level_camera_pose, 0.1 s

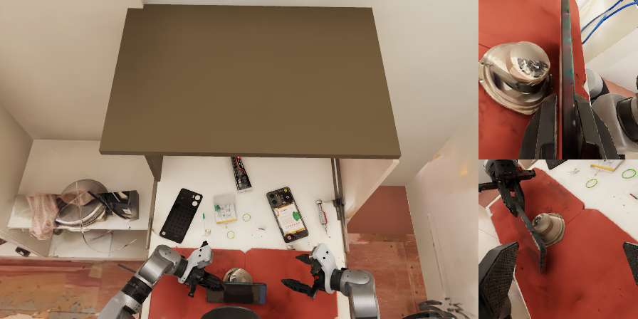R 141 1001 208, -82 48 31, 52 41 75, 82. L -40 1068 181, 86 41 -32, -3 -57 -82, 9. Camera 1126, 1 89 46, 100 -1 0
R535750302418548531552541575082 L490767295586541468497443418009

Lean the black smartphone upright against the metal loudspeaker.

L490769294586541468497443418000
